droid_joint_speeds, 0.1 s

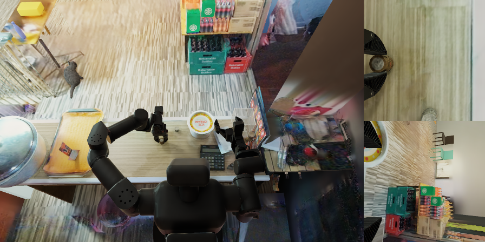R joints 2 -8 -13 -159 -20 78 2, 474 -236 207, 95 13 -28, 13 -99 0, 105. L joints -91 42 -100 -93 166 37 75, 436 145 39, 0 0 -100, 0 -100 0, 29. Camera -173 21 1274, 51 -1 -86, -4 -100 -2

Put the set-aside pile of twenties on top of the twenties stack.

[0.00, 0.00, 0.00, 0.00, 0.00, 0.00, 0.00, 0.00, 0.00, 0.01, 0.00, -0.02, 0.00, -0.01, 0.00, 0.81]
